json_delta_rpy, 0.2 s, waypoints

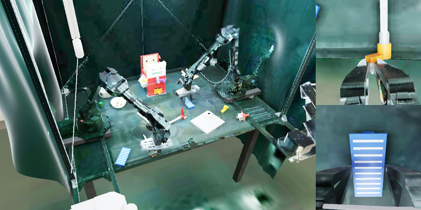R 13 -149 16, 0 -1 -100, 5 -100 1, 45. L -322 226 35, 22 22 -95, 0 -97 -23, 7. Camera -1021 484 936, 73 -30 -62, -38 -93 0

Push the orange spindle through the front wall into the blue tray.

{"right": {"position": {"x": -0.1, "y": 0.4, "z": 17.5}, "rotation": {"roll": 0.1, "pitch": -0.1, "yaw": -0.2}, "grip": 0.00}, "left": {"position": {"x": 3.0, "y": -1.4, "z": 19.1}, "rotation": {"roll": -0.3, "pitch": 0.1, "yaw": -0.3}, "grip": 0.00}}
